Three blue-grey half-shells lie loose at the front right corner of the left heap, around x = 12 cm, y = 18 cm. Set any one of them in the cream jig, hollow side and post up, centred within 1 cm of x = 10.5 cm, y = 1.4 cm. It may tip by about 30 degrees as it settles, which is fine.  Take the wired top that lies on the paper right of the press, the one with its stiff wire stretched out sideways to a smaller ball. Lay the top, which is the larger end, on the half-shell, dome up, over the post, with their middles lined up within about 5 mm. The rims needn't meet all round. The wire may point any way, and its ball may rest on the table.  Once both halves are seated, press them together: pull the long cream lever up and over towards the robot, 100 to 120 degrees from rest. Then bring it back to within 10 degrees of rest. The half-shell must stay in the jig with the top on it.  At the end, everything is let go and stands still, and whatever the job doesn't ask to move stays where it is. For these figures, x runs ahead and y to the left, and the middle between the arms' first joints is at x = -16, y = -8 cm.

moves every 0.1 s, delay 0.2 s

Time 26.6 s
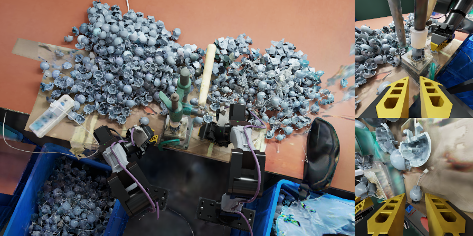C572 R524838344443580519577560478032 L481827341578538550555498416015

R501503497
R503499496
R504496496
R508488495
R511480495
R518468499503499502510
R522456507507497504510
R527445517512496509526
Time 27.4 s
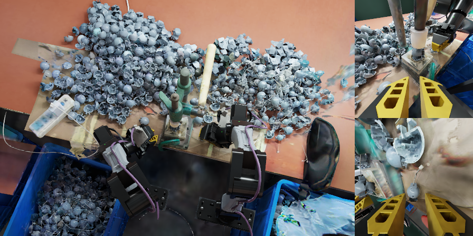C572 R526838342443581517577559476034 L481827341578538550555498416015

R528438522514494514520
R521435525514492516519
R512437525512491518510
R496438525509491518506
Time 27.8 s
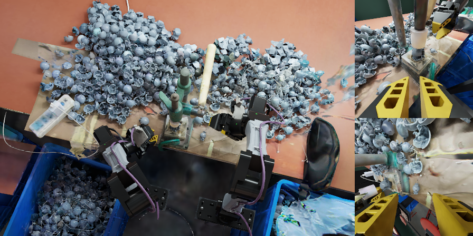C572 R538823351440576527574565483063 L481827341578538550555498416015

R488436526508492518500
R484433529508493518500
R483432530507494518500
R481433530507494518500
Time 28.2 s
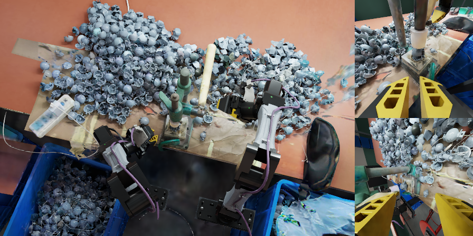C572 R541806363431565532567574496070 L481827341578538550555498416015

R479434530506494518500
R477437529505495517500
R477441528503496516500
R475454521500497513500
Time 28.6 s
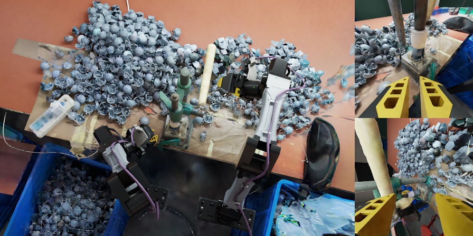C572 R539787376423553536559580508070 L481827341578538550555498416015

R474467515497498511500
R479480506495499509500
R480490504494500508500
R481495503495500507500
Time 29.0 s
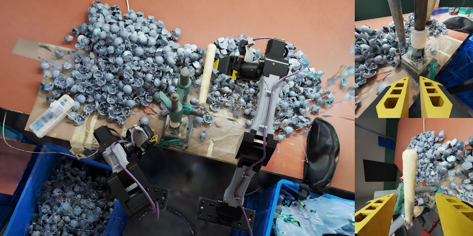C572 R534775386419546536554583515070 L481827341578538550555498416015

R483497503497500506500
R483499503499499505500
R486497502500499504500
R487493502502499504500
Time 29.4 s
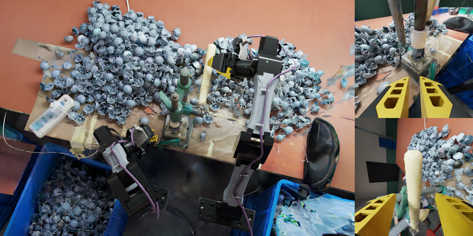C572 R529776387418545534551585509070 L481827341578538550555498416015

R487492502503499503500
R489492500503499503500
R489490500503499503500
R489489499504499503500
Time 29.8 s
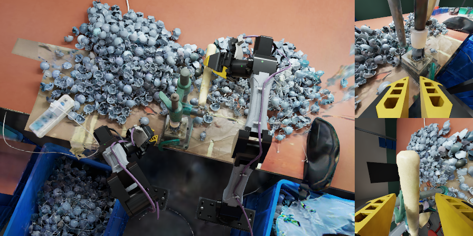C572 R527779389417545533550586508070 L481827341578538550555498416015

R491487498504499502500
R492486497504499502500
R494482496505499502500
R495482496505499502500
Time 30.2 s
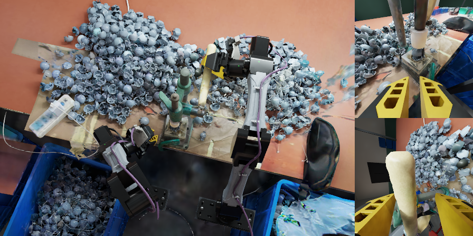C572 R525781390417545532549587507070 L481827341578538550555498416015

R496482495504499502500
R496482494504499502500
R495482494504499502500
R495482494504499502500
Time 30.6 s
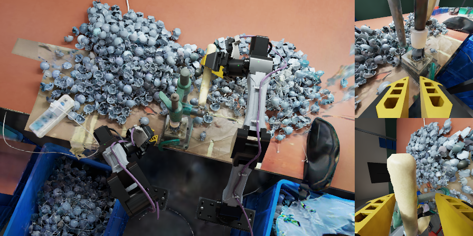C572 R525781390417545533549587507070 L481827341578538550555498416015

R496482494504499502500
R496482494504499502500
R495482494504499502500
R495482494504499502500
R495482494505499502500
R495482494505499502500
R495482493505499502500
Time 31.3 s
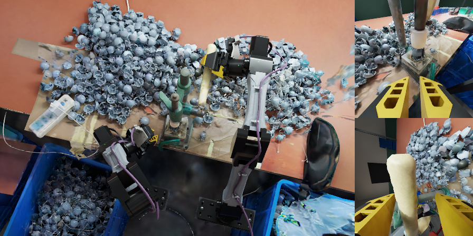C572 R525781390417545533549587507070 L481827341578538550555498416015

R495479493505499502500
R495478493505499501500
R495477493506499501500
R495477493506499501500
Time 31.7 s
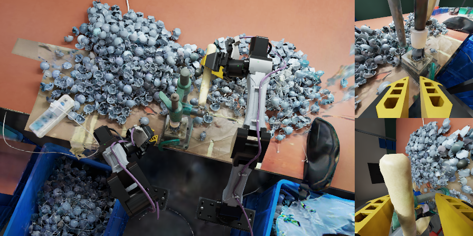C572 R525782390417545533549587506070 L481827341578538550555498416015

R495477493506498501500
R495477493506498501500
R495478493505499501500
R495478493505499502500
R495477493505499501500
R495478493505498501500
R495477493506498501500
R495477493505499501494
R495477493505499501494
R495477493505499501488
R495477493506498501488
R496478493505499501488
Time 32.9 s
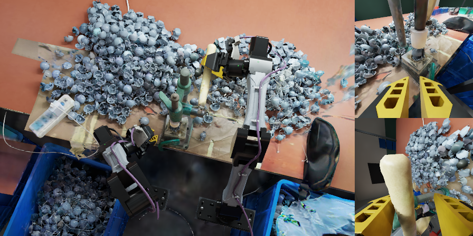C572 R525782390417545533549587506063 L481827341578538550555498416015

R497482494504499501488
R498483494504499501488
R498485495503499501488
R500487495503500501488
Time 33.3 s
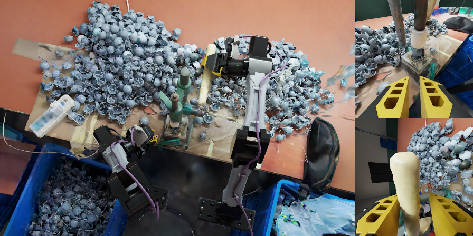C572 R524780390416544533549587508045 L481827341578538550555498416015

R501488496502500500488
R501490496502500500488
R501492496501500500488
R502493496501500499488
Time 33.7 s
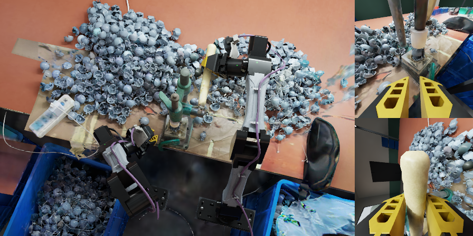C572 R523778390415542533547587510029 L481827341578538550555498416015

R502493496501501499494
R502492496501501499494
R501485494506501499494
R500477492510501498504
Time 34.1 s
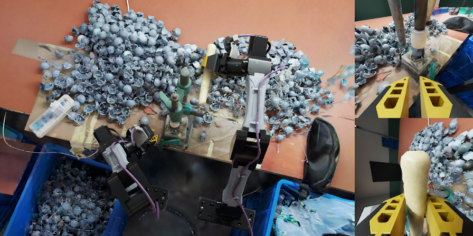C572 R523778390415542533547587510029 L481827341578538550555498416015

R499466489518500496500
R499457485525500494500
R498452480529500493500
R498450477531500492500
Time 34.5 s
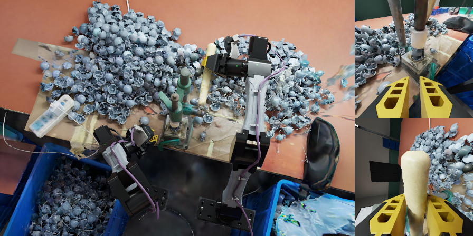C572 R523776389416541537549586515029 L481827341578538550555498416015

R497454474530500493500
R497458472529500493500
R496461470529500493500
R496465469527500493500
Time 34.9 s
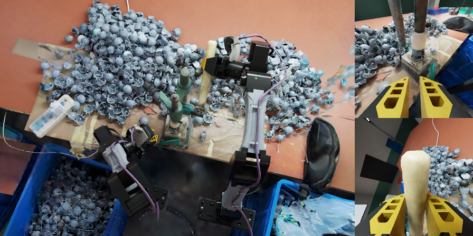C572 R521764384419534548555573540029 L481827341578538550555498416015

R495468467527500494500
R495471466526500494500
R495474464526500494500
R494478464526500494500
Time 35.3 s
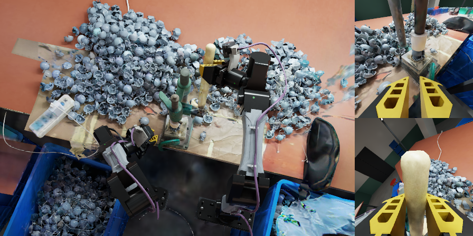C572 R519754375422524557560554559029 L481827341578538550555498416015

R494481462525499494500
R494484462525499494500
R494488462524499495500
R493491461525499495500
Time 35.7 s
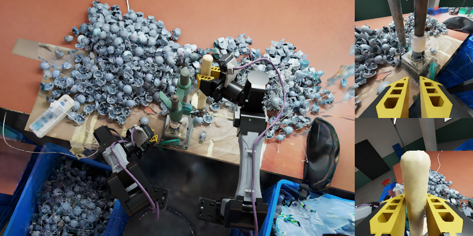C572 R517748365423513562563530571029 L481827341578538550555498416015

R493494461525499495500
R493497461525499495500
R493500462524499495500
R493503462524499495500
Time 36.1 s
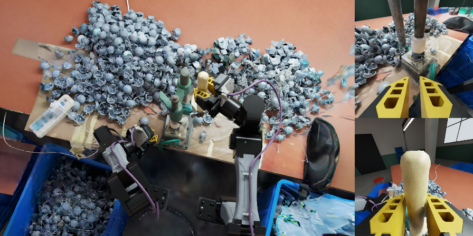C572 R514746354423500564564504577029 L481827341578538550555498416015

R493506463524499495500
R493508465522499495500
R495507475515498497500
R496508479513498497500
